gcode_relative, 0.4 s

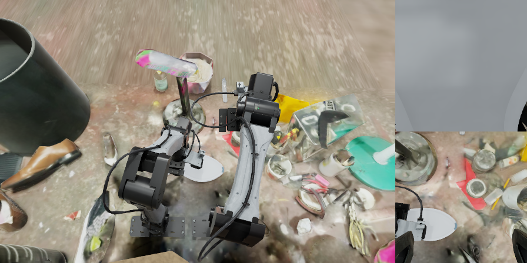R 275 -158 301, 46 1 -89, 1 -100 0, 98. L 243 48 14, -2 2 -100, -99 13 2, 88. Camera -109 -18 916, 49 -1 -87, 1 -100 2

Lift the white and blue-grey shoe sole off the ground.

T2 G91 G1 X-0.3 Y0.5 Z-1.6 A0.2 B0.5 C0.0 S44.8
